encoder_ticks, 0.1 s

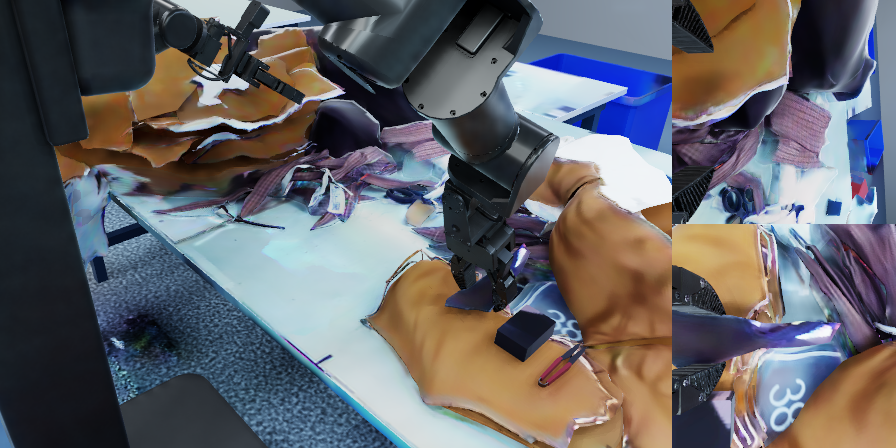R joints -1 -76 36 -98 -87 31 -15, 339 -436 90, 34 6 -94, 4 -100 -5, 46. L joints 10 9 0 -125 4 55 -7, 479 223 214, 80 -13 -59, -16 -99 -1, 105. Camera -326 -849 657, 57 65 -51, 75 -66 0
2034,1189,2458,933,1061,2403,1879,46,2163,2149,2050,621,2096,2679,1970,105

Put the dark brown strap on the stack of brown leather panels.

2028,1200,2461,952,1074,2406,1893,1,2163,2149,2050,621,2096,2679,1970,105
